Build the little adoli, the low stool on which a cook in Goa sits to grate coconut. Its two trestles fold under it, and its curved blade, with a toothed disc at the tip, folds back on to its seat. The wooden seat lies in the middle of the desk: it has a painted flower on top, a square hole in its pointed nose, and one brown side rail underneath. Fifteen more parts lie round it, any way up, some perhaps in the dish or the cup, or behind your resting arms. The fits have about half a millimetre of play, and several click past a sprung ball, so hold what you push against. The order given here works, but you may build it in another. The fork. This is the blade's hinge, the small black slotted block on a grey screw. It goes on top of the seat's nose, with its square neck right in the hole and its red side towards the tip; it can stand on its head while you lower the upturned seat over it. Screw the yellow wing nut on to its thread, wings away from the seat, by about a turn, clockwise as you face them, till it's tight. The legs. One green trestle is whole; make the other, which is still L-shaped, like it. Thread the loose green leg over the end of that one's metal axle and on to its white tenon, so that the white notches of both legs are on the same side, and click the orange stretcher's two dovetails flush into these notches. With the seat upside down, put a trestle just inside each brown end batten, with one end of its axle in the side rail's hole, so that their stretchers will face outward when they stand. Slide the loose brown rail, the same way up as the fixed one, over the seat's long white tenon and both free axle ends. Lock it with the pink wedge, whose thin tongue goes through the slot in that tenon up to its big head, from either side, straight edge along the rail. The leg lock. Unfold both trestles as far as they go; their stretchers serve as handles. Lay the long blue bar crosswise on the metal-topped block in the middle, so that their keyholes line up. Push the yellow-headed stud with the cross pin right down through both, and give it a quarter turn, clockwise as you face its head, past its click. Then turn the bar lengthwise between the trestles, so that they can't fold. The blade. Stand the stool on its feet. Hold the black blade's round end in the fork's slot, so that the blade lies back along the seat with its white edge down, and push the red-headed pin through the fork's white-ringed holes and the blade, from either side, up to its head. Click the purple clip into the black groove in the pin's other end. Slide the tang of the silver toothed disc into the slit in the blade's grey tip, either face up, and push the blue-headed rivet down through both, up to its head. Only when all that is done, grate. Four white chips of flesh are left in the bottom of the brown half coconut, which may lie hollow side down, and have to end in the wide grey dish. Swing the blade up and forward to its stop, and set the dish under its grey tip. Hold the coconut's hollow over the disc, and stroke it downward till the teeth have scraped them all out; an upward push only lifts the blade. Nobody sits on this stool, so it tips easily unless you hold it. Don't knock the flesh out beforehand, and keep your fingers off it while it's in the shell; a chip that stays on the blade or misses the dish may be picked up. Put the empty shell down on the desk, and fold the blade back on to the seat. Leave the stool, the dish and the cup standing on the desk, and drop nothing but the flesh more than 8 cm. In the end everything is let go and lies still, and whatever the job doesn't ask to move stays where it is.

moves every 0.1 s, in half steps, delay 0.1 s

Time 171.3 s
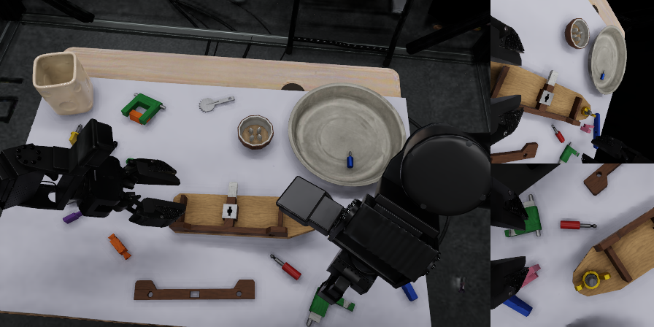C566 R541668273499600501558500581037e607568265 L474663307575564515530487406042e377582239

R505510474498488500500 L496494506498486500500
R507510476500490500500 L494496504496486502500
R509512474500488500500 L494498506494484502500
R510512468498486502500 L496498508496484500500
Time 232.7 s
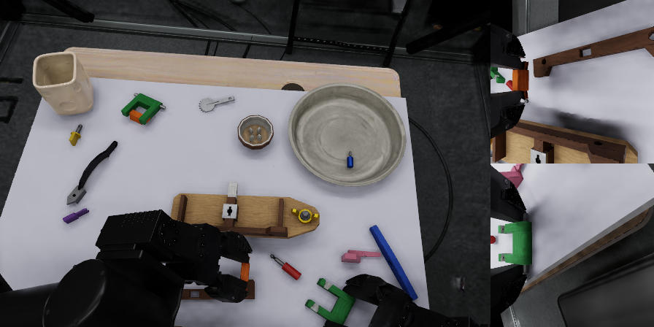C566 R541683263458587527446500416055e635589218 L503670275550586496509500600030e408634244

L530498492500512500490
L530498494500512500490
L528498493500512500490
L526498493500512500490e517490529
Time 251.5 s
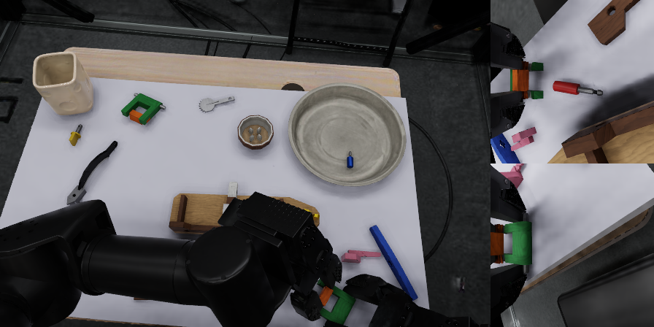C566 R541683263458587527446500416055e635589218 L536675266539588474555501584030e436630266

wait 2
L500502500
L500504500
L500504500
L500504498
L500506498
L500508498
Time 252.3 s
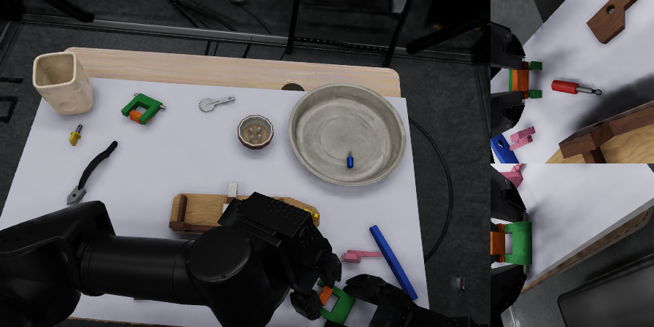C566 R541683263458587527446500416055e635589218 L536676266539588474555501584030e436631266

L498510500
L500500500
hold
hold
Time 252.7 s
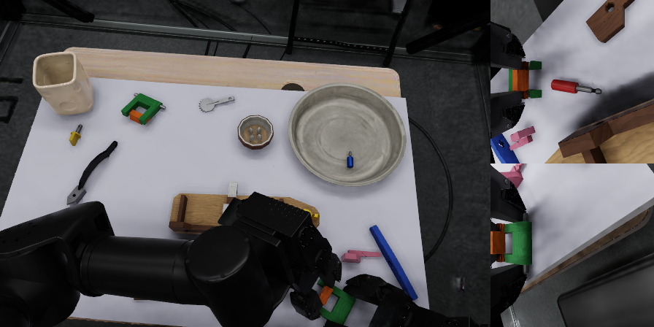C566 R541683263458587527446500416055e635589218 L536676266539588474555501584030e435631266

hold
hold
L500496500
L500492500
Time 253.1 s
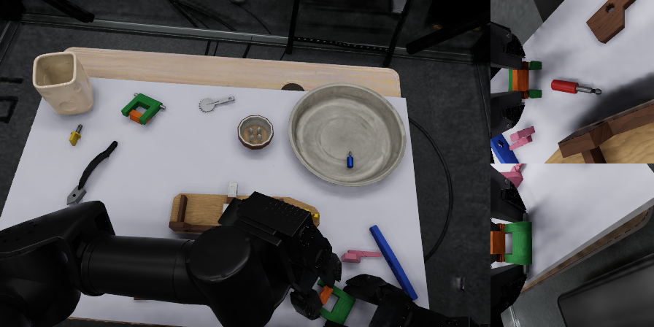C566 R541683263458587527446500416055e635589218 L536676266539588474555501584030e436631266

L502494500
L502496498
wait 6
L498498500
L494498498
L494498500
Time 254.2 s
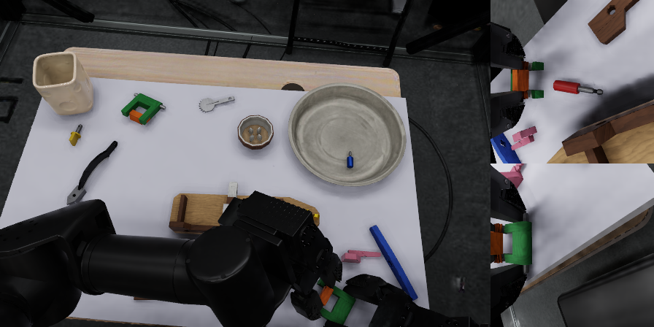C566 R541683263458587527446500416055e635589218 L536675266539588474555501584030e436630266

L496500502
hold
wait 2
L498502502500498502490
L496502502
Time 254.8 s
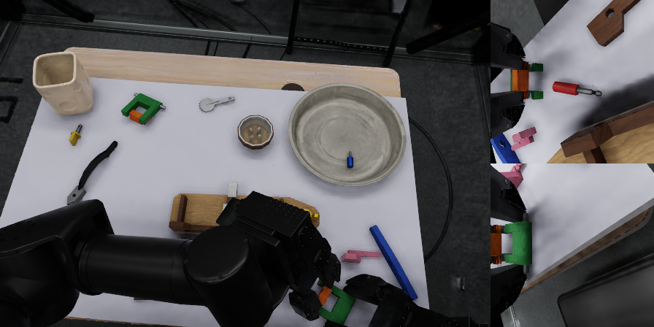C566 R541683263458587527446500416055e635589218 L535675266538588474555501584030e435630266

hold
hold
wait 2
L500502498500498500490
hold
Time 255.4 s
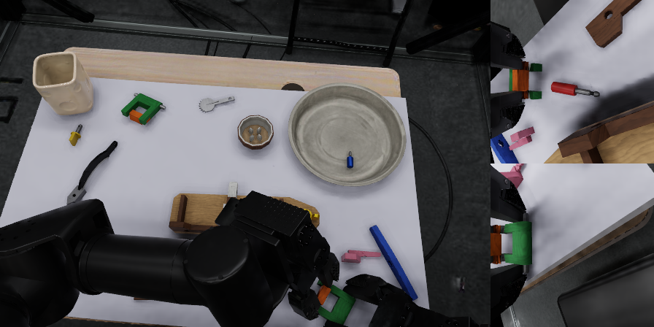C566 R541683263458587527446500416055e635589218 L535675266538589474554501584030e435630266

hold
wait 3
L502502500
L502504500
L500504500
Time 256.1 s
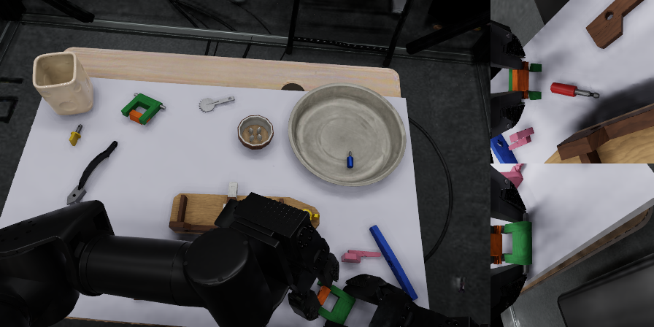C566 R541683263458587527446500416055e635589218 L535676266538589474553502585030e435630266

L500504500
L500506500
L500508500
L500510500
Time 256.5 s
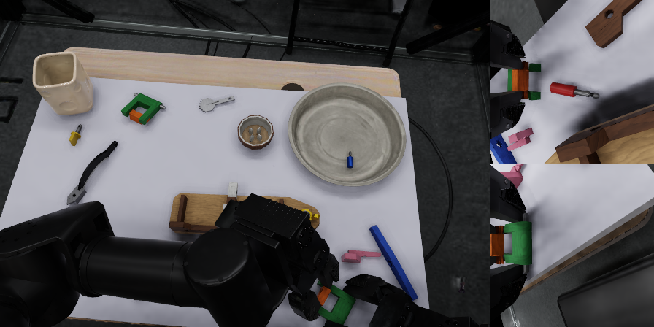C566 R541683263458587527446500416055e635589218 L535676266539589474553501585030e435631266

L500500500
hold
hold
hold
